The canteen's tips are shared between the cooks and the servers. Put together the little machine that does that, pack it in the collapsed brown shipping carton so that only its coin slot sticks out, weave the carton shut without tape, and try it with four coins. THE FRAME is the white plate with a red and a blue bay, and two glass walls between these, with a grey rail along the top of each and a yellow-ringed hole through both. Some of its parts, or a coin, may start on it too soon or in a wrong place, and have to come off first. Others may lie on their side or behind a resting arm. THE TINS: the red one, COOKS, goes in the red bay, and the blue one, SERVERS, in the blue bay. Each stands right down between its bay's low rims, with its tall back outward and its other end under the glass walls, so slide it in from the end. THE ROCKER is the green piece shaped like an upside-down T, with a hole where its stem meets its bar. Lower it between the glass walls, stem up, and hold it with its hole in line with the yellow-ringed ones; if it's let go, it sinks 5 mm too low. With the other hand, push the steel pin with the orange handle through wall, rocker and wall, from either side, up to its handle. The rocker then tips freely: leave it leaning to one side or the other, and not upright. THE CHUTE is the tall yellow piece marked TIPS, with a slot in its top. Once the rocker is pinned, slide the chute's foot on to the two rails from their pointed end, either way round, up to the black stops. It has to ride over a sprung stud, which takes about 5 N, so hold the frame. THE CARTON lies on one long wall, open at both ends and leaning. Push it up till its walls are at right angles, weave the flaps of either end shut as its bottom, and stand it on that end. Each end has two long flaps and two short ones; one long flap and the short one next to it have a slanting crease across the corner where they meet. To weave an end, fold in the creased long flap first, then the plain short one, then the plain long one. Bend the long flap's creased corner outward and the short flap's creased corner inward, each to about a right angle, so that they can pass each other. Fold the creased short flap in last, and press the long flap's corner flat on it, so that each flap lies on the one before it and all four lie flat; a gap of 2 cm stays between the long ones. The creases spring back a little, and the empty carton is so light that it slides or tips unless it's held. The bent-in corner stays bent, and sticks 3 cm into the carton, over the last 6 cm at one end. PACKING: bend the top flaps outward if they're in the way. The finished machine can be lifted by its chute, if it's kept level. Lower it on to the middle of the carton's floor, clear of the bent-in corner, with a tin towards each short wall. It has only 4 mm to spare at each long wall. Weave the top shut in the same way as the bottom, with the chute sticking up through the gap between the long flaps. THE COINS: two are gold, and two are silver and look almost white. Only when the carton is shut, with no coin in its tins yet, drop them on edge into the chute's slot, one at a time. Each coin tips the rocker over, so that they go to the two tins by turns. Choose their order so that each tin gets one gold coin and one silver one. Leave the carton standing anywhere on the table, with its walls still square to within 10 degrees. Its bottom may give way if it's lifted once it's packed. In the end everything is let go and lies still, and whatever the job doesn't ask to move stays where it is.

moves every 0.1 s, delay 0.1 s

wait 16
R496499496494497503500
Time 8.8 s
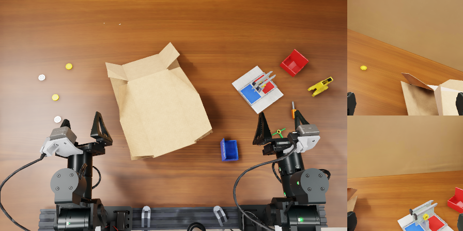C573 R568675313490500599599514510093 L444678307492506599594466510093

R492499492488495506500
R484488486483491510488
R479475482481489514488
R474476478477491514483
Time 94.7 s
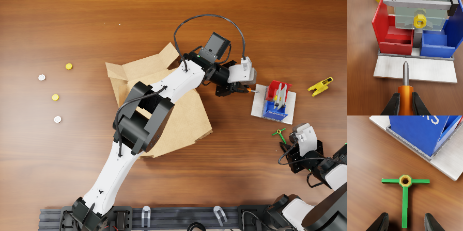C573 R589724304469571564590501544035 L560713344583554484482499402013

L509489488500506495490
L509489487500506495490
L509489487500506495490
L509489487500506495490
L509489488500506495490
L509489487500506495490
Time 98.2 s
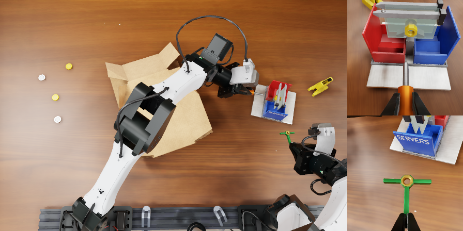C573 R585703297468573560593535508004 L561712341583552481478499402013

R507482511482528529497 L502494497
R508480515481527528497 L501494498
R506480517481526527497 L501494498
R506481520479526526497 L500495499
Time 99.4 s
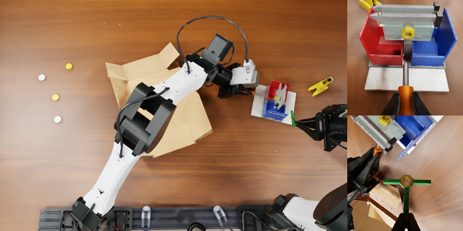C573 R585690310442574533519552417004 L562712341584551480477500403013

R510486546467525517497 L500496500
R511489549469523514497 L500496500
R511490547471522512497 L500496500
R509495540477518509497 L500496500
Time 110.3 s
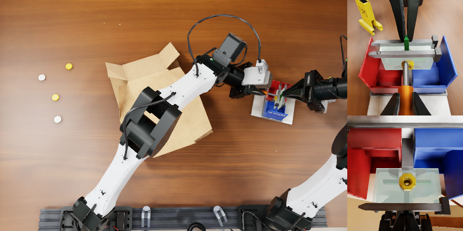C573 R583704335432571514477498403004 L570707339585549480475504403013

R500498501 L499511498
R500498501 L499507499
L500504499
L500504499
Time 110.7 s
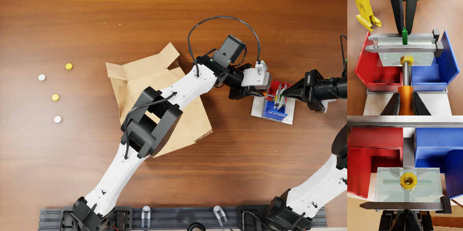C573 R583704335432571515477498403004 L570709339585549479475502403013

L499504499
L499504499
L499504499
L499504499
L499504499
L499504499
L500504499
L500504499
L500503499
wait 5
R500500498500500501506
R500499497
R499499497
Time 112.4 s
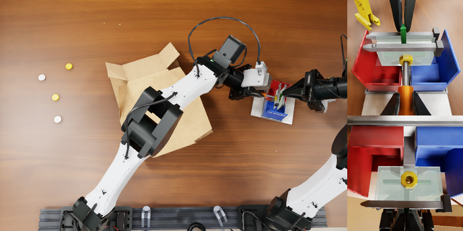C573 R583704335431571515478498403004 L570710338584550479475502403013

R500500498
R500500498
R500500498
R500500498
R500500498
hold
R500500498
R500500498
R500501498
hold
R500501498
hold
R500501498500501500509 L502501499500500500509
R500501498 L505501499
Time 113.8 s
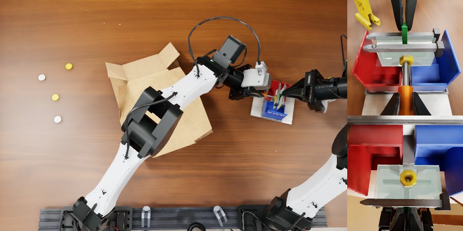C573 R583703335430570515478498403004 L570710338584550479475502403013

L506502498
L508500499
L511499499501500499509
L512499498
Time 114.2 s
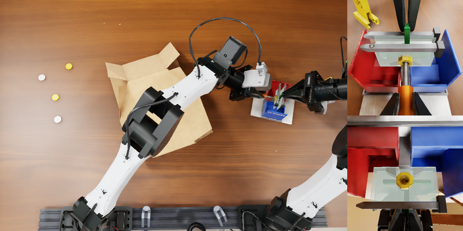C573 R583704334430570514477497403005 L571710338584550479475501403014

R500498500 L510499498
R500498500 L507500499
L505500500
L504500501
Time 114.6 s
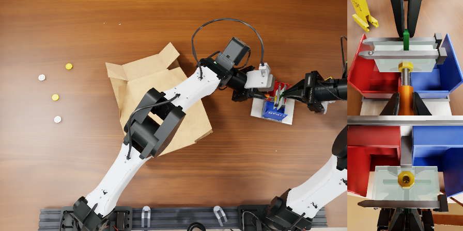C573 R583703334430570515477498403005 L572710337584550479475501403014

L505499500
L505499501
L504500501
L504499501
L504499501
L504499501
L504499501
L504499501
L504499501
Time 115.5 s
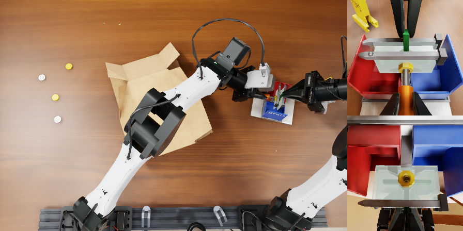C573 R583703334430570515477498403005 L573710337584550479475501403014

L503500501
hold
hold
hold
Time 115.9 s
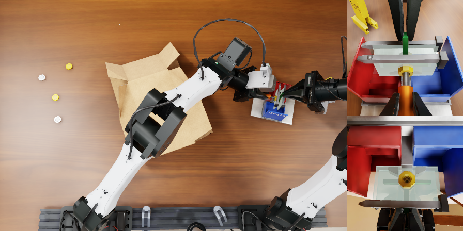C573 R583703335431570515477498403005 L573710337584549479475501403014

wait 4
L503500500
L506500499
L509499499
L509499499
L506499499
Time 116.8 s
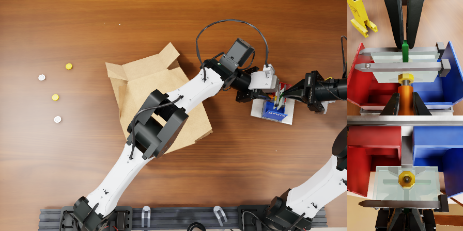C573 R583703335431570515477498403005 L576710337585549479474502403014

L505499500
L506499499
L507499499
L503499499
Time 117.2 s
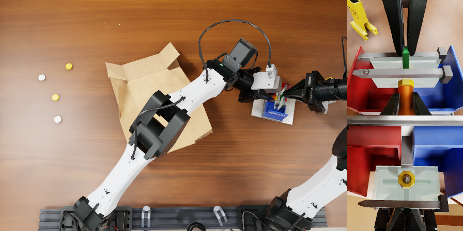C573 R583704335431570516476499403005 L577710336585549479475502403014

L500499500
R498500500
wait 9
R499496499508500498500
R499492497516500495500
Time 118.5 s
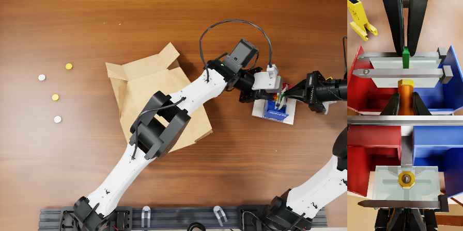C573 R584704335431570516476499403005 L578710336585549479475502403014

R499493495519500495500
R499494495520500497500
R500493497514500500514
R499493498509500502512
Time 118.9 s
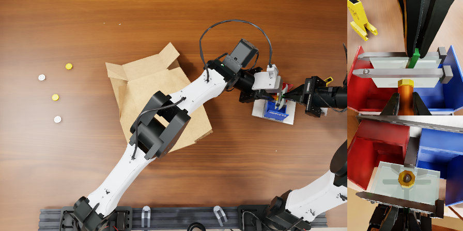C573 R583703333437572528477518404008 L578710336585549479475502403014

R501495501505500502505
R503500500
R505502500
R505502500
